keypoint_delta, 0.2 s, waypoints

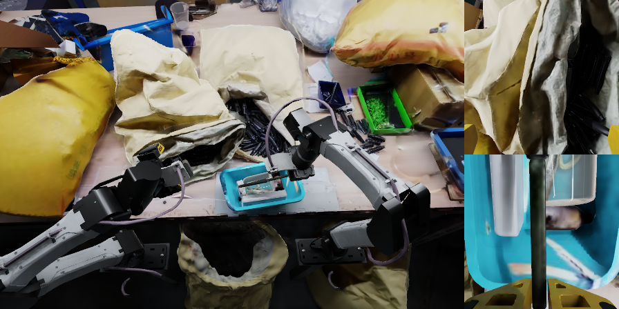R 169 773 374, -16 99 1, -18 -4 98, 8. L -191 679 365, 24 50 83, 40 73 -55, 84. Camera 926, -2 87 50, 100 2 0

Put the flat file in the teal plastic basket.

R492512491518502514522503498 L500500500498497502502504497
